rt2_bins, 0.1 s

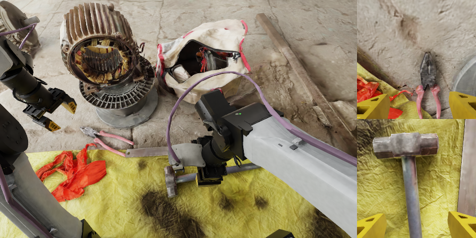R 201 -47 97, -3 31 -95, 99 14 1, 57. L 353 371 90, -6 -15 -99, 90 -43 1, 56. Camera 56 0 584, 52 1 -86, 1 -100 -1

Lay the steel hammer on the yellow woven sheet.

0 128 128 128 128 128 128 105 128 128 127 128 129 129 104
